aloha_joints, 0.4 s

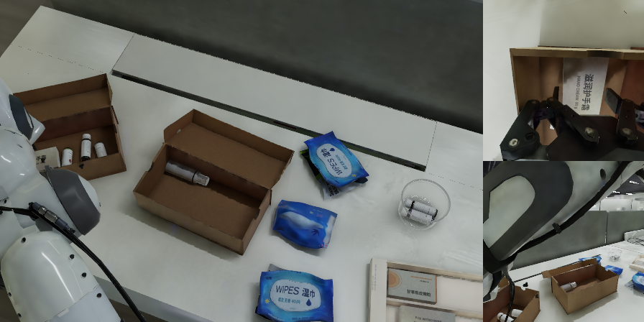R joints 55 62 -5 -67 5 130 102, 470 587 32, 0 0 -100, 81 59 -1, 70. Camera -11 -160 1253, 47 17 -86, 34 -94 0
[0.952, 1.087, -0.080, -1.176, 0.085, 2.264, 1.783, 0.85]

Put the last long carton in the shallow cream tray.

[0.953, 1.107, -0.080, -1.169, 0.086, 2.279, 1.784, 0.86]
